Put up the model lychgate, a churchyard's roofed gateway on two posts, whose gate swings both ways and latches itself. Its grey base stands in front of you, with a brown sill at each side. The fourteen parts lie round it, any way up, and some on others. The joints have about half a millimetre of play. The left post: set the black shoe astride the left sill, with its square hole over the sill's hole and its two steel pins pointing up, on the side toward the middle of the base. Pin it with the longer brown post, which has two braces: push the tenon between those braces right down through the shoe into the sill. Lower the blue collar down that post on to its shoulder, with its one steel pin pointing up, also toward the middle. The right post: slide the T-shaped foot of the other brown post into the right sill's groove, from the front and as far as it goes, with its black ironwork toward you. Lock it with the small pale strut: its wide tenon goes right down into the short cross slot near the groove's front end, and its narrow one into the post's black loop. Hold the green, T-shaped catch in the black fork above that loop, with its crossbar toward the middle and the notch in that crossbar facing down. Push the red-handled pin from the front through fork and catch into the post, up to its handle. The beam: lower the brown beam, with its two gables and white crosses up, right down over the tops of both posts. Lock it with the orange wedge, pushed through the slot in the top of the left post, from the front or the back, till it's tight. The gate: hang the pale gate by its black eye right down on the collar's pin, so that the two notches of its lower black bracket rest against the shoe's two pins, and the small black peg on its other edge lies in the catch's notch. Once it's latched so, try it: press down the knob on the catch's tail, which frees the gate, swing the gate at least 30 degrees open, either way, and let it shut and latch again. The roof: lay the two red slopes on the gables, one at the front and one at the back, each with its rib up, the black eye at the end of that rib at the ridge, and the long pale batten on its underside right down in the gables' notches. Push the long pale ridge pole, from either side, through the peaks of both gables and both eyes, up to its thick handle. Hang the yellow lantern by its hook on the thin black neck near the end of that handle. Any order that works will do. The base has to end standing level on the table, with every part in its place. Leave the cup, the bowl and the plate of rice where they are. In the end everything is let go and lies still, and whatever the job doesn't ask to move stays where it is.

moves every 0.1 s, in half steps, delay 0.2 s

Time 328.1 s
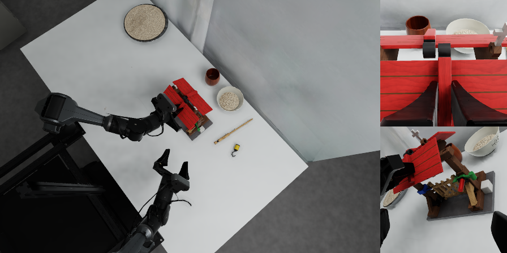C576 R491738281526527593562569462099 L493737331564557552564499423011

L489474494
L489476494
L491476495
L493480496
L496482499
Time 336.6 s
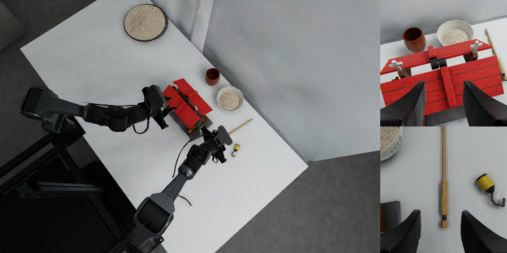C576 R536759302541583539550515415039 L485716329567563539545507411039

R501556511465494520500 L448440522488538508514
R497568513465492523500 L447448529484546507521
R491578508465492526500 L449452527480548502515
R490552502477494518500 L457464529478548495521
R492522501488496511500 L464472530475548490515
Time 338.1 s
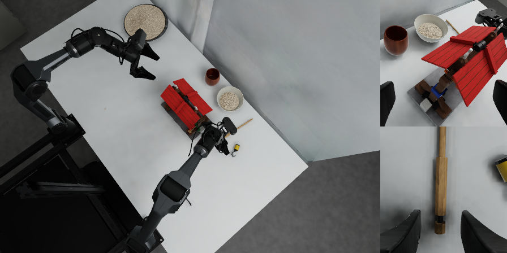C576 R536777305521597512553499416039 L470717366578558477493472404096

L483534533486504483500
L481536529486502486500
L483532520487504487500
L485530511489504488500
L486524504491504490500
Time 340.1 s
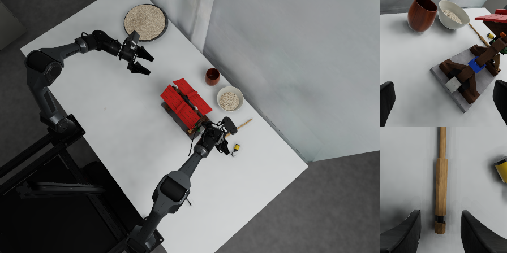C576 R536777305521597512553499416039 L459746383584546472496454411096

L507472482501506493500
L504476485502506494500
L503482490501504496500
L504490493
L503494497
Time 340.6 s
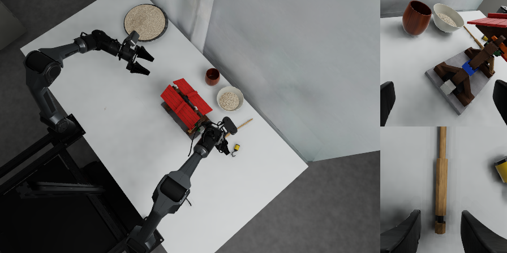C576 R536777305521597512553499416039 L460744382585544470493453412096

hold
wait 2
R502512501
R506520502
R506522502
R506528502
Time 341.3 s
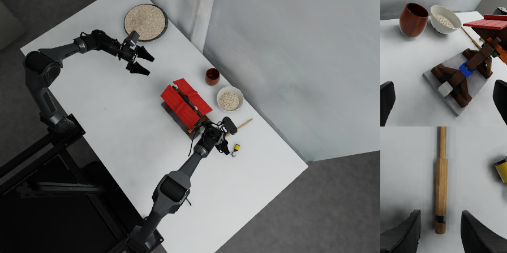C576 R537777305522597512554499416039 L460743381585543470492454412096

R505528504
R505528504
R506528502
R504522501
R504522501
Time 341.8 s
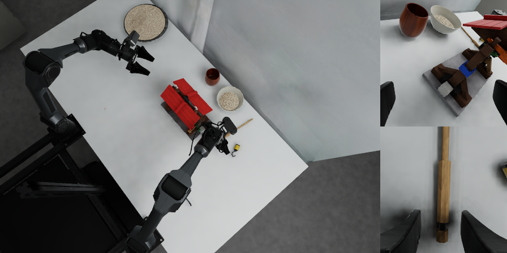C576 R537780306521597513554499416039 L460742381585543470492454412096

R506522499
R506518499
R506516499
R504512498
R504510498
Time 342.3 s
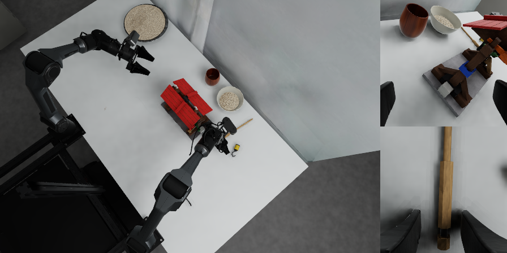C576 R537782306521597513554499416039 L460742381585543470492454412096

R505510497
R505510497
R504508498
R503506497
hold
hold
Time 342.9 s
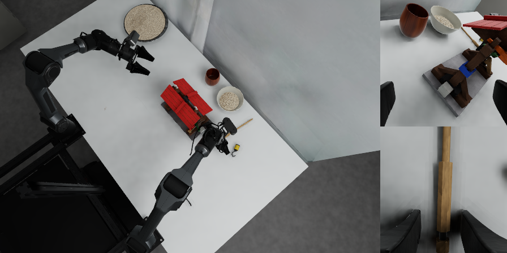C576 R537784306521597513554499416039 L460742381585543470492454412096

hold
hold
R498502499498500499461
R498502499498500499461
R498502499498500499477
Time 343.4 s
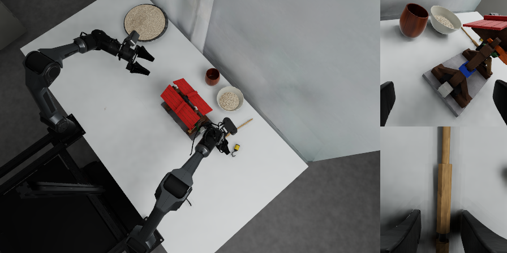C576 R538783306521597513554499416031 L460742381585543470492454412096

R497502500500500500490
R497502500500500500490
R497502500500500500490
hold
hold
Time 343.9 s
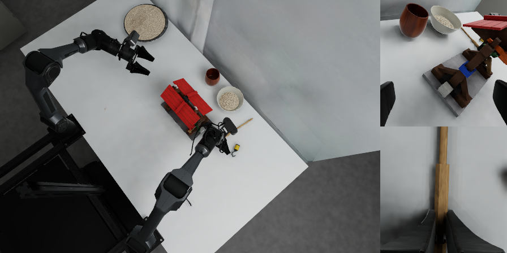C576 R538784306522597513554499416011 L460742381585543470492454412096

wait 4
R500496497
R500490497
R501486498
R500480500
R500460500
R502438501
R513420497503490487490
R522410495508478475490
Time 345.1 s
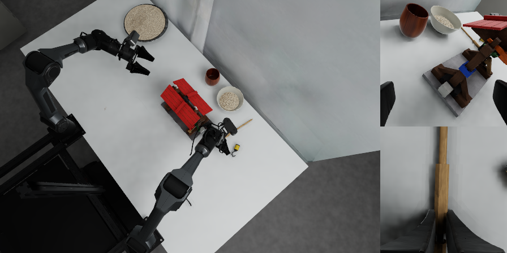C576 R538783305521597511554498416011 L460742381585543470492454412096

R535414490507468467490
R544424487508464462490
R551432483506464461490
R555434481506464461490
R554436479506464461490
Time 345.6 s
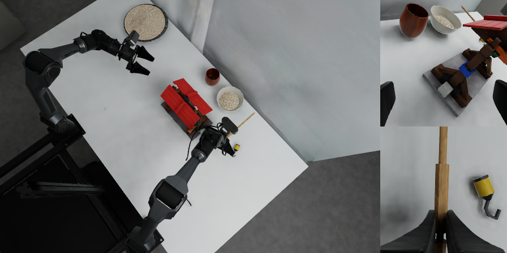C576 R542769302534593517566490425011 L460742381585543470492454412096

R552436481506464461490
R547438482506464461490
R542440483505464460490
R537440484504462461490
R533440483504462461490
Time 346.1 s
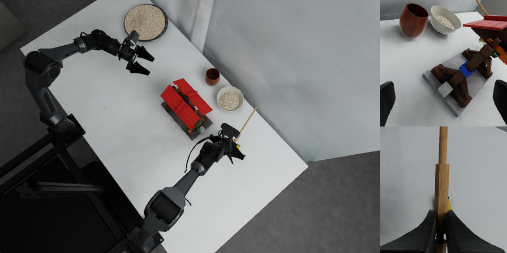C576 R550761297548583529578475443011 L460742381585543470492454412096

R527440483504464461490
R523440485502464460490
R519442487502464460490
R513442487502464460490
R507444488502464460490
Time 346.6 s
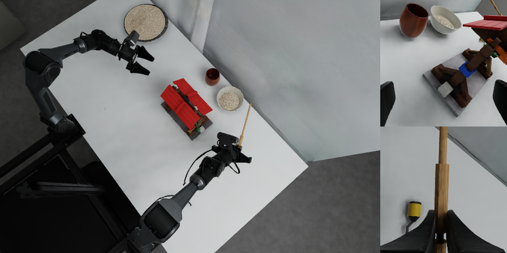C576 R555753292557570543582456464011 L460742381585543470492454412096

R502444488502464460490
R498446490502466457490
R493446489502466457490
R489446491500466456490
R486444491503470459490
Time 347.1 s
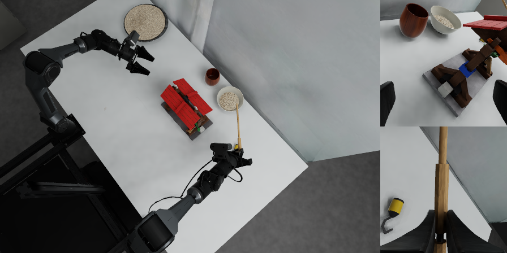C576 R554747288559557557576436485011 L460742381585543470492454412096

R484446494502470457490
R481448495502470457490
R478448498500470456490
R476450498500472453490
R473450504500474453490
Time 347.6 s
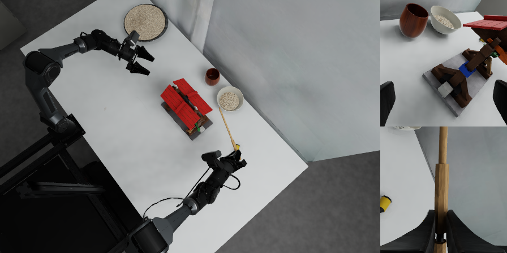C576 R550741286558543569559419502011 L460742381585543470492454412096

R475452505500476453490
R482458509501482462490
R491464511501488467490
R495468512502492473490
R496470515502494476490
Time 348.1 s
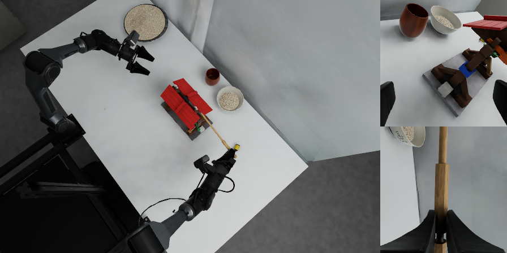C576 R543736287553531579533407514011 L460742381585543470492454412096

R497474513501494480490
R499478510503496487490
R502482507504500493490
R503484505505500497490
R503484505505500497490
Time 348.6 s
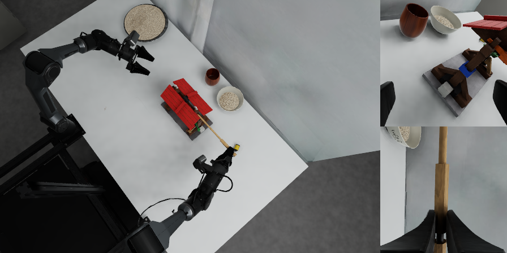C576 R542734288553526581521404517011 L460742381585543470492454412096

R505484504505502497490
R505486504
R505488504
R503490503
R502492501
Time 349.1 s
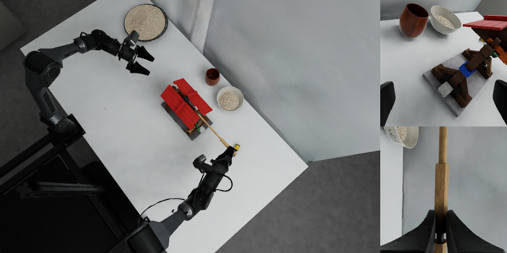C576 R542733288554525581520403516011 L460742381585543470492454412096

R502494501
R502496501
R502496501
hold
hold
hold
